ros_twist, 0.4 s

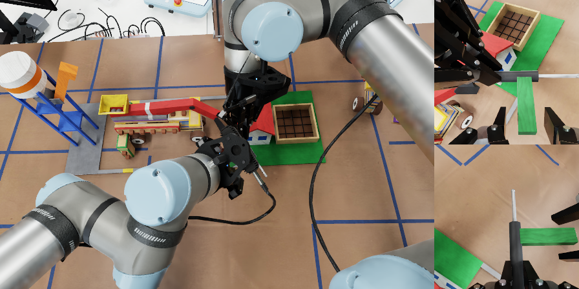R 482 -47 227, -47 1 -88, -57 76 32, 14. L 416 -22 230, 44 -33 -83, -82 -52 -23, 42. Camera 192 -19 828, 41 5 -91, 0 -100 -5

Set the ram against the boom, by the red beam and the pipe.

right_twist: {linear: {x: 0.000, y: 0.000, z: 0.000}, angular: {x: 0.00, y: 0.00, z: 0.00}}
right_gripper: {position: 0.000}
left_twist: {linear: {x: -0.003, y: -0.001, z: -0.004}, angular: {x: -0.02, y: 0.00, z: 0.00}}
left_gripper: {position: 0.000}
